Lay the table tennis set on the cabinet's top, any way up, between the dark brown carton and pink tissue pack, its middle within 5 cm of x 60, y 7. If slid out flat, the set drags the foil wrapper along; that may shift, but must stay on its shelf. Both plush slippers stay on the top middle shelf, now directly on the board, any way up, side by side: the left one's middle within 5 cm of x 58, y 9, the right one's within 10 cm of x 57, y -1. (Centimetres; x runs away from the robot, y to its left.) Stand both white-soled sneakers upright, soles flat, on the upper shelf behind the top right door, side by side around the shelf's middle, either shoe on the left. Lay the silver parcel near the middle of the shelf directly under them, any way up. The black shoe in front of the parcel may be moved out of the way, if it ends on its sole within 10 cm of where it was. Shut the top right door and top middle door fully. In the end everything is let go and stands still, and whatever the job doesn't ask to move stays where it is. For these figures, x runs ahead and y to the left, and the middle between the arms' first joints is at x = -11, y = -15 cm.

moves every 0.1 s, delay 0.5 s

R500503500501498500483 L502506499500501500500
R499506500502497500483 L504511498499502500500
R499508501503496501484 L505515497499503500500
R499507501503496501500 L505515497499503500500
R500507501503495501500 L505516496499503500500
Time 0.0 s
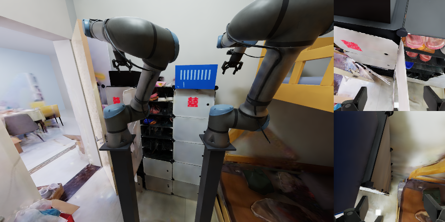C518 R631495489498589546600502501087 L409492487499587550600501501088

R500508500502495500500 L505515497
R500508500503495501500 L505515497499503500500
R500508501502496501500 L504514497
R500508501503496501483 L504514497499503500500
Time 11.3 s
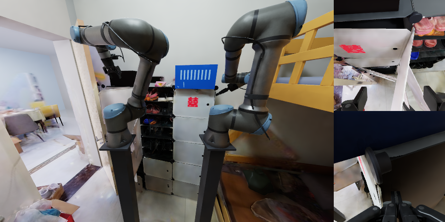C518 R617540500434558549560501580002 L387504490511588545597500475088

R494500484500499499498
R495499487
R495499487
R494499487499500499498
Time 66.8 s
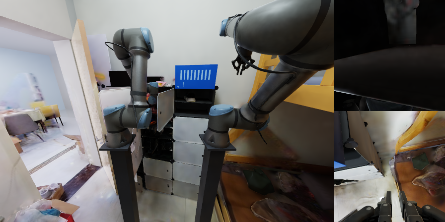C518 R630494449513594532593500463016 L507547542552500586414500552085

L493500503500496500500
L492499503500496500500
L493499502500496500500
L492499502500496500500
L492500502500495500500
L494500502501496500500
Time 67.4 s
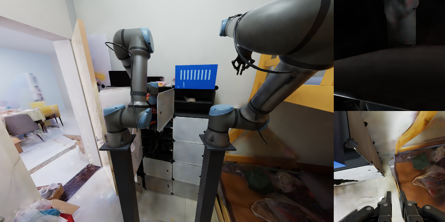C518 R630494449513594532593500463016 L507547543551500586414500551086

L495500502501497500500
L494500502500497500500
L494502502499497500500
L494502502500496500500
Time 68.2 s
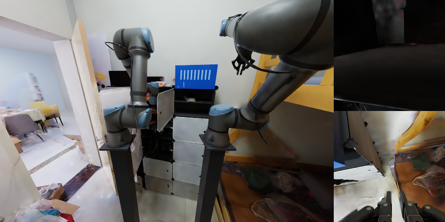C518 R630494449513594532593500463016 L503546544543500590410500543086

L496503502500497500495
L495503502
L495504502500497500500
L496504501
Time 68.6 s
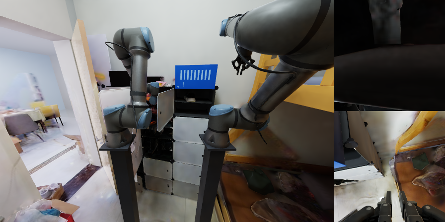C518 R630494449513594532593500463016 L502547545541500591409500541086

L497505501
L498505501
L498506501
L498506501
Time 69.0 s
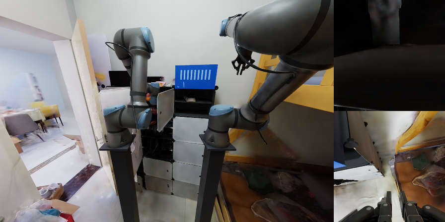C518 R630494449513594532593500463016 L501547545539499592408500539082

L499506501
L499506501
L498505500
L498504500
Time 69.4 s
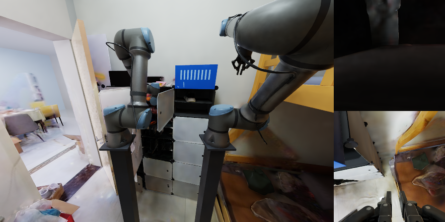C518 R630494449513594532593500463016 L501547545538499593407500538081

L497504500
L497504500
L497504500
L497504500
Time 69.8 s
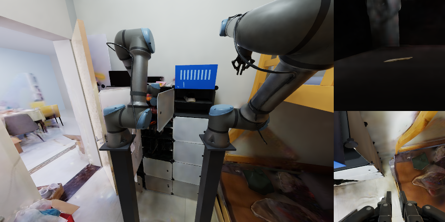C518 R630494449513594532593500463016 L502548545538499593407500538081

L497504500
L497504500
L498503500499499501460
L498503500499499501460
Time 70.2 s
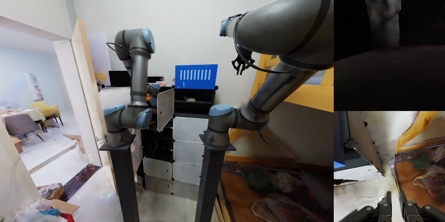C518 R630494449513594532593500463016 L502548545538499593407500538081

L497503501499499501460
L497501500499499500460
L497501502499499500460
L497497498500499500460
L497498500500499500460
L498498498500499500460
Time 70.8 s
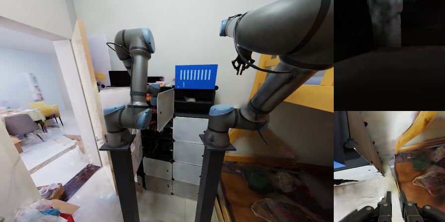C518 R630494449513594532593500463016 L502548544538499592408500538068

L499499500500500500460
hold
hold
hold
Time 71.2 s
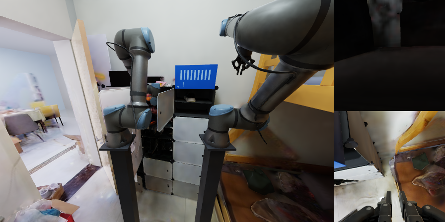C518 R630494449513594532593500463016 L502548544538500593407500538061

hold
hold
hold
hold
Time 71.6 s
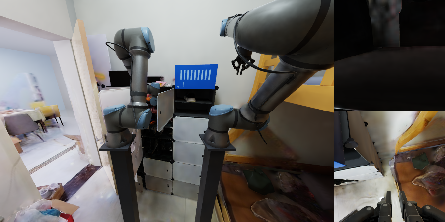C518 R630494449513594532593500463016 L502548544537500593407500537061

hold
L498497495
L495494490500499500490
L494492487
L493492487499498501490
L494492487
L493492487
L494492487499499500490
L495495491
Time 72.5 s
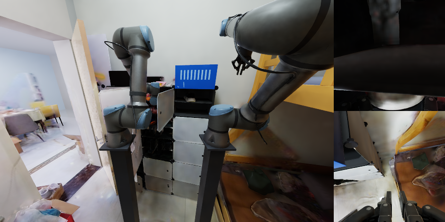C518 R630494449513594532593500463016 L501547542537500593407500537061

L496496490
L496498488499499500490
L495496484498498500490
L494496484498498501490
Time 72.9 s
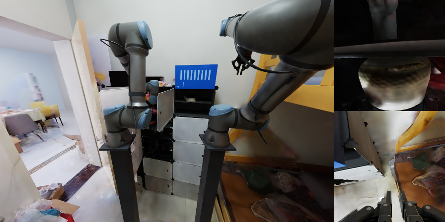C518 R630494449513594532593500463016 L498544537536501593407500536061

L495497484498498501490
L495497485
L495497485498498500490
L496497487
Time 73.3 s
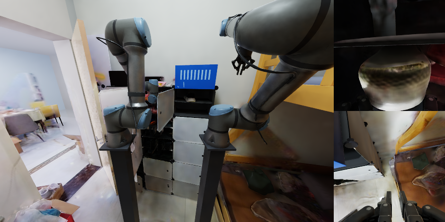C518 R630494449513594532593500463016 L497542533534502594406500534061

L496497487498499501490
L496496487497499501490
L495495485497499501490
L495495485497498501490
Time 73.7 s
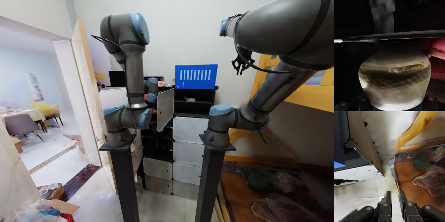C518 R630494449513594532593500463016 L495541527532504595405500532061

L495495485497498501490
L495495485496498501490
L495495485497499501490
L496496488497499501490
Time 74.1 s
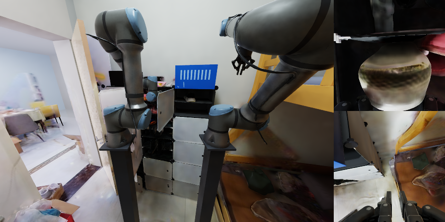C518 R630494449513594532593500463016 L493539523531507595405500531061

L496496488497499501490
L496495488496499501490
L496493485496499501490
L496493485495499501490
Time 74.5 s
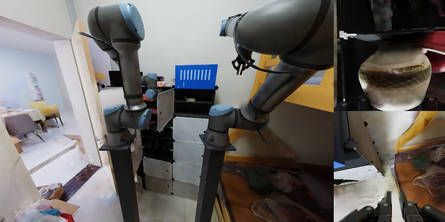C518 R630494449513594532593500463016 L491537517529511595404500529061

L496493486495499501490
L495493486495499501490
L495493486496499502490
L496494488497499501490
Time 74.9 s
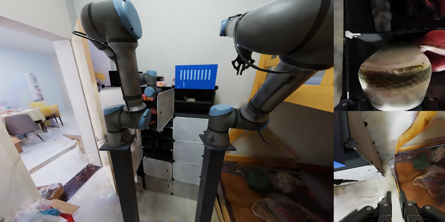C518 R630494449513594532593500463016 L490536513528515595404500528061

L493485476492497502490
L489476463487496503490
L486461456485495504490
L487457460486495503490
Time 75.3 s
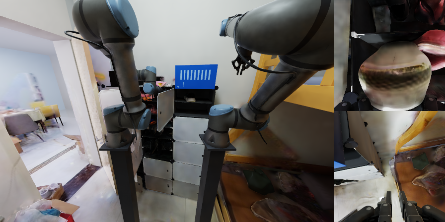C518 R630494449513594532593500463016 L488534507526522594404501527060

L489451466488493502490
L490448468488493502490
L490447469489493502490
L489447469488493502490
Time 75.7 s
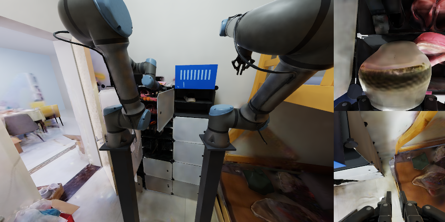C518 R630494449513594532593500463016 L485528497522533592403500523060

L493449469490493502490
L497450469491494501490
L509454467496496501490
L517457465500497500490
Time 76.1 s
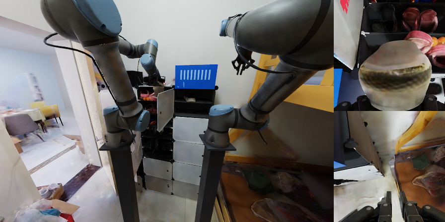C518 R630494449513594532593500463016 L481510485513548587401501515060

L527460464505498500490
L530461464506498500490
L534462463507499500490
L534462463507499500490
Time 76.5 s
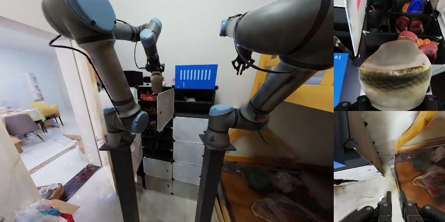C518 R630494449513594532593500463016 L479491473506558581400500507060

L533462463508499500490
L533462464508498500490
L522476476505499500490
L510490489
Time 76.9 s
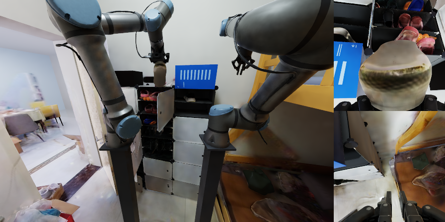C518 R630494449513594532593500463016 L487478462504555583400500504060

hold
hold
hold
hold
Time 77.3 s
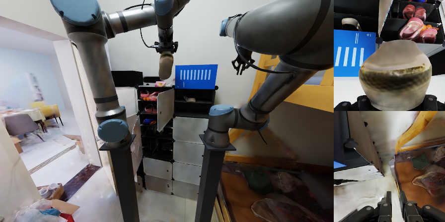C518 R630494449513594532593500463016 L500463447502546589400500503060

L503503501
L510512502499502500490
L521524502498505500490
L532538503497508499490
L541547503497510499490
L548556503497513499490
L553561502497515499490
L556565501498517499490
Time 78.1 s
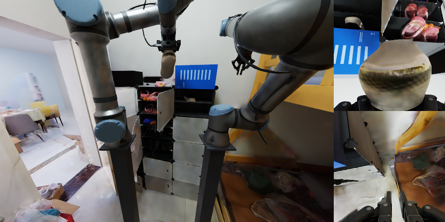C518 R630494449513594532593500463016 L503464446503546589400500504060

L557565500499518499490
L556564498501519499490
L553561496502520498490
L550557494504520498490
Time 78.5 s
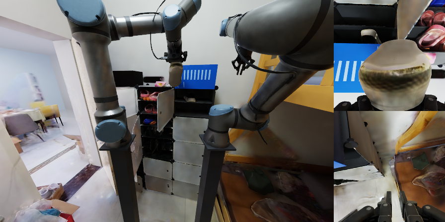C518 R630494449513594532593500463016 L518481447516549586402502517060

L545551492505519498490
L539544491506518498490
L532538490506516497490
L526532490506514498490
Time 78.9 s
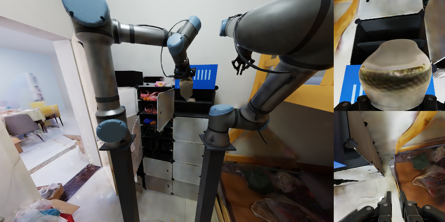C518 R630494449513594532593500463016 L538504447536549580408504539060

L520525490506512498490
L515518493505509499490
L508511495503506499490
L504503498
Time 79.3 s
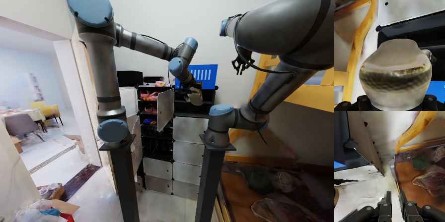C518 R630494449513594532593500463016 L554522445555543572420503560060

hold
hold
hold
hold
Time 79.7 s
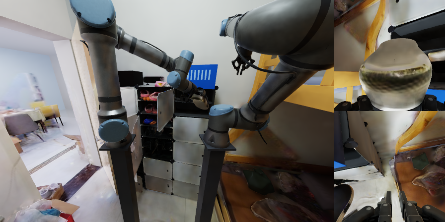C518 R630494449513594532593500463016 L560531441566537566429500570060

L503501505503498497490
L504503511506496495490
L505506515508494493490
L504507513507495495490
L505507512507495494490
L505507513508495494490
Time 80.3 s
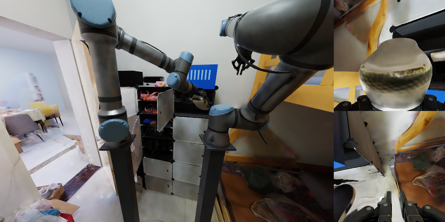C518 R630494449513594532593500463016 L561531441567536565430500571060

L505507514508495493490
L504506513507495495490
L504506513506495495490
L504506514507495495490
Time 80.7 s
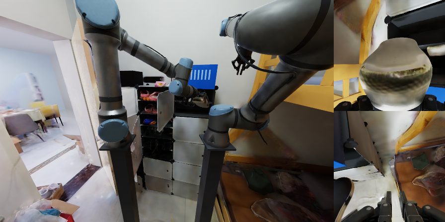C518 R630494449513594532593500463016 L563532446565525572426499567060

L505507514508495494490
L505507513507495495490
L505507514506495496490
L504506514504495497490
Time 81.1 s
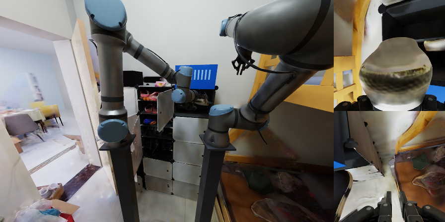C518 R630494449513594532593500463016 L564534451561513578422499562060

L505505515504495497490
L505505515504495497490
L505505516504496498490
L505505516504496498490
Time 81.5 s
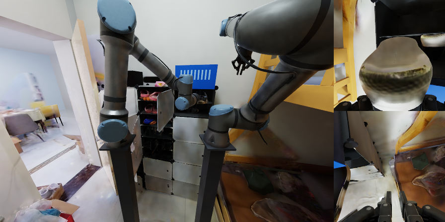C518 R630494449513594532593500463016 L566536456557501582418499557060

L504504512503497498490
L504504511502497498490
L504503512502496499490
L506503515502496499490
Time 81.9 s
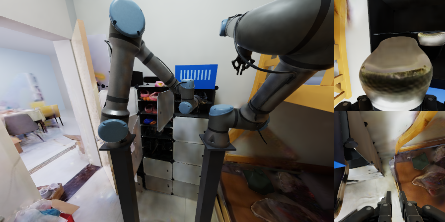C518 R630494449513594532593500463016 L568537461552494585414500552060

L506503516502496499490
L506504516502496499490
L506504516502495499490
L506504515502495499490
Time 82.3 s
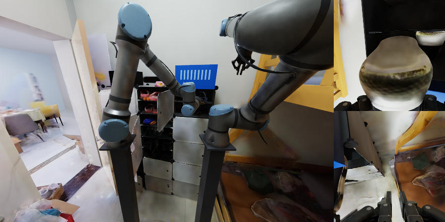C518 R630494449513594532593500463016 L569538466548490587412500548060

L505503513501497499490
L505503513501497500490
L506502514500497500490
L507502515500496500490
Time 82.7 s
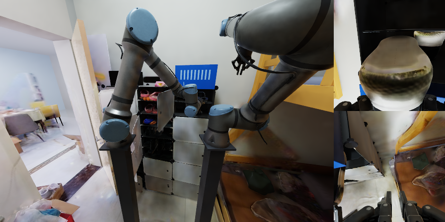C518 R630494449513594532593500463016 L571539472543487589410500543060

L507502515500497500490
L507502515500497500490
L507502516500497501490
L507502515500496501490
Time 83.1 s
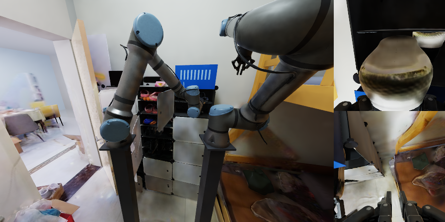C518 R630494449513594532593500463016 L573539476539485591408500539060

L506502513500497501490
L506502513500497500490
L506503514499497500490
L507503515499497500490
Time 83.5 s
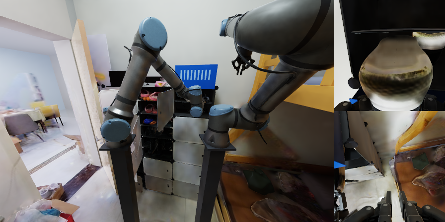C518 R630494449513594532593500463016 L576539482535485592407500536060

L506503515499497500490
L506502515500497500490
L506503516500497500490
L507503516500497501490
